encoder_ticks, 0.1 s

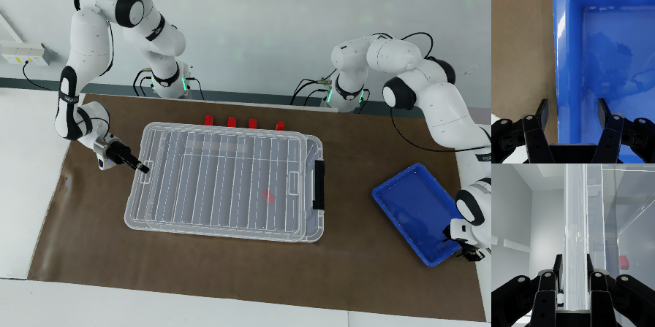R joints -16 12 -8 -138 100 87 -56, 551 -348 176, 49 86 11, 0 12 -99, 26. L joints 16 46 8 -69 -6 119 82, 693 754 23, 4 5 -100, -81 -58 -7, 59. Camera 979 30 1286, -40 -3 -92, -8 100 0
1864,2180,1962,475,3185,3037,1408,26,2225,2571,2142,1260,1981,3404,2980,59

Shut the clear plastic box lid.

1864,2190,1962,483,3178,3037,1403,42,2226,2559,2139,1237,1974,3429,2985,20
